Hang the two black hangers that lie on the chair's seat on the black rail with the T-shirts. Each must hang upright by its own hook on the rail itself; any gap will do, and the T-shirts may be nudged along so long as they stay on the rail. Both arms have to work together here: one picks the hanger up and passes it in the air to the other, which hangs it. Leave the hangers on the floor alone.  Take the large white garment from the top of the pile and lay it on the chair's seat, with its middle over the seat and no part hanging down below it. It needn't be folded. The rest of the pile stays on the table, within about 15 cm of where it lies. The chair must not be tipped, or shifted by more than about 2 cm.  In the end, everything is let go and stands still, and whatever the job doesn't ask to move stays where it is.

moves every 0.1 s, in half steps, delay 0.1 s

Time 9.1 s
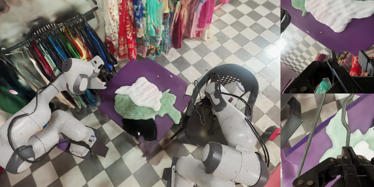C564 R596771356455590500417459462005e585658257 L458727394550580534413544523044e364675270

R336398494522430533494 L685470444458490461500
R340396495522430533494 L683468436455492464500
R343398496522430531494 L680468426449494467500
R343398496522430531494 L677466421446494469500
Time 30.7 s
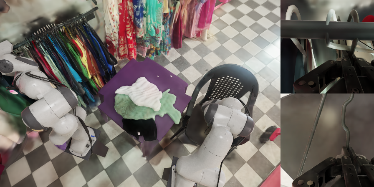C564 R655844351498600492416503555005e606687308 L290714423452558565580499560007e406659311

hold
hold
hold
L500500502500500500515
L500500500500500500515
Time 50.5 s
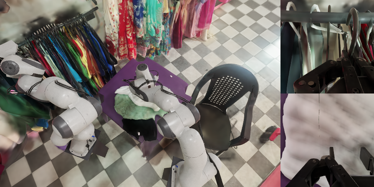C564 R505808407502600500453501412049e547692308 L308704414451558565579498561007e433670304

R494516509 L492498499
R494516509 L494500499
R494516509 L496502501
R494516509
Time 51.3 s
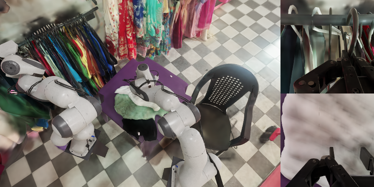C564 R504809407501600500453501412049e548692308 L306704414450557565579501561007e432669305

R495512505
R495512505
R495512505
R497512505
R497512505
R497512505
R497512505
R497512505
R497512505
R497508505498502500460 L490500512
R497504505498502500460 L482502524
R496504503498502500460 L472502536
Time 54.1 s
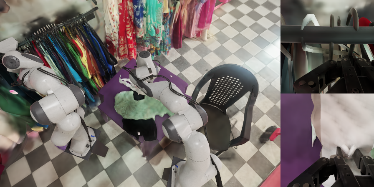C564 R504776409497600500453499412024e553683302 L295713428450557565579500561007e413661316

R618378456499498494490 L507508493
R648416444499498492490 L505508493
R667446433499500492490 L503506493
R667468423499500492490 L501502494
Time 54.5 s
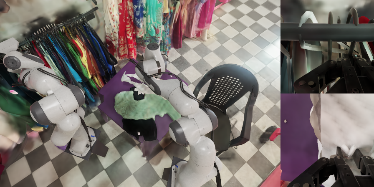C564 R517759408497600500452499412024e560675296 L296714428450557565579501561007e413661315

R658478418499498494490 L501500496
R627482426
R600484437
R564488450503498495490
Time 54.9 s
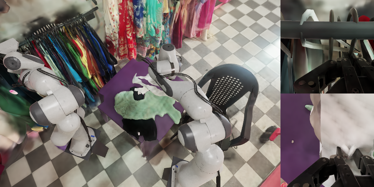C564 R538757401498600498452497412024e568668288 L296714428450557565579501561007e413661315

R539490460505498495490
R525492471505498495490
R520492476505498495490
R518492478505498495490
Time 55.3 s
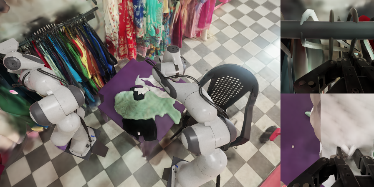C564 R542756398498600498452497412024e570666285 L296714428450557565579501561007e413661315

R518490478503498495490
R514490479
R509492482
R504498489
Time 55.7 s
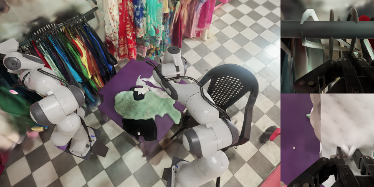C564 R544755397499600499453499412024e571665283 L296714427450557565579501561007e413661315

R501502496
R500506502
R501504504
R499504506
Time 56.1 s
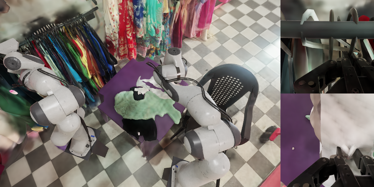C564 R544755395500600499454499411024e572664281 L296714427450557565579501561007e413661315

R499502506
R499502506
R499502506
R499502506
R497502507
R497500507
R497500507
R499498506
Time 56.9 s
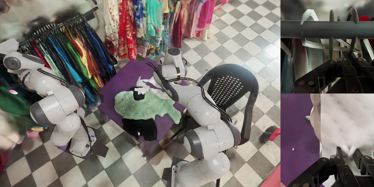C564 R544756395500600499453499412024e572664281 L296714427450557565579501561007e413661315

R499496504
R499498504
R500498500
hold
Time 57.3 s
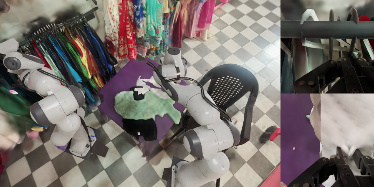C564 R544755396500600500453500412024e571665281 L296714427450557565579501561007e413661315

hold
hold
R524500489500510500490 L500498500500500500515
R547500481500518500490 L500498500500500500515
R591500465500534500490 L500498500500500500515
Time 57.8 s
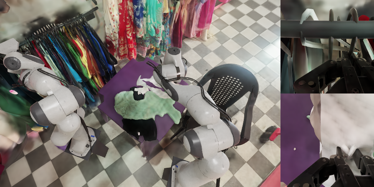C564 R545755396500600500451500413024e572664281 L296714427450557565579501561011e413661315

R624500447500546500490 L500498500500500500507
R659500426500558500490
R675498413502566502490
R682498405504570501490 L511486484
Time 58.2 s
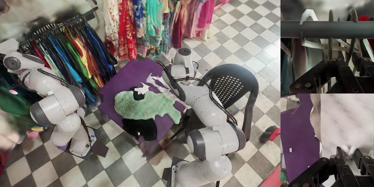C564 R564756393502600498431500428024e576663278 L296714427450557565579501561022e414661314

R679498402505570503490 L524470467
R675500403505570503490 L544448439
R672504405507572503490 L557432414
R668510410506572501490 L567424398
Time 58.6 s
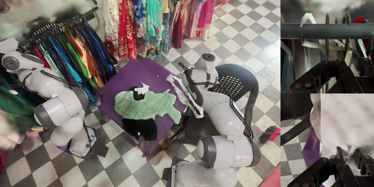C564 R594755382501600497409500458024e584660268 L300709425451557566581500559022e419663312

R665518413506570501490 L573424389
R657538416504568501490 L564440397496494503500
R650556421504566501490 L552454409496494503500
R632586431504558499490 L529480438496494501500
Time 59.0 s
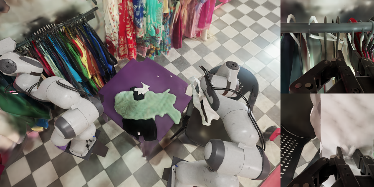C564 R622758371500600498400500495024e589659262 L310696413452556567581500559022e435671304

R617612440504552499490 L509498460496494501500
R589640453502540500490 L496508476496494499500
R569660465502532500490 L489512486496494499500
R541674478502522502490 L488510488496494499500e502500512
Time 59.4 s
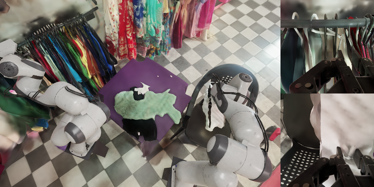C564 R642772362501600499402501521024e591660265 L314694408451556567581500559022e442677301

R522680486503516504490 L488508490496496499500e503500514
R508680490501508504490 L488506492
R505678493 L493502497
R501678494
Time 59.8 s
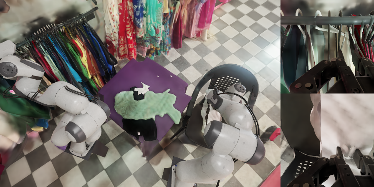C564 R646797360501600499404501529024e592665280 L312695406450557565580501560022e442677302

R501678494 L501498504
R502678491 L501498506
R505676493 L501498504
R508672497 L500496502
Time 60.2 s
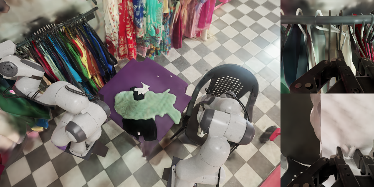C564 R646823359501600498404501529024e594675298 L312695406450558565580501561022e442677302

R510672500 L498496502
R513672502 L500496502
R514672501 L500496502e506504511
R543648490 Le506504511
